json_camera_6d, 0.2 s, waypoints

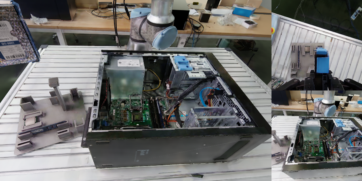R -328 -175 337, -6 73 69, -39 -65 65, 27. Camera 468, 6 -70 -71
{"arm": {"position": [-0.328, -0.175, 0.337], "rotation": [-0.920, 0.223, -0.321, -0.386, -0.651, 0.654], "gripper": 0.027}}

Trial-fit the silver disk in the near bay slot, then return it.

{"arm": {"position": [-0.332, -0.177, 0.341], "rotation": [-0.920, 0.228, -0.320, -0.388, -0.650, 0.654], "gripper": 0.000}}
